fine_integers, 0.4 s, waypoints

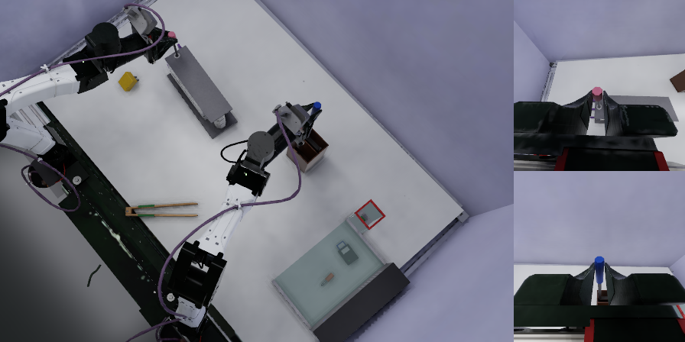R 570 -130 286, 100 3 7, 3 -100 1, 18. L 445 280 220, 98 -10 -19, -10 -100 1, 19. Camera 199 -348 1356, 15 18 -97, 75 -66 0
56984,-12994,28619,-21277,-371,-22910,1775,44534,28000,21955,23660,-1021,19559,1889

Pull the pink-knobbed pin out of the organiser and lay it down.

55573,-13089,37619,-20922,-254,-23109,0,43781,28658,28955,23662,-1022,19494,0
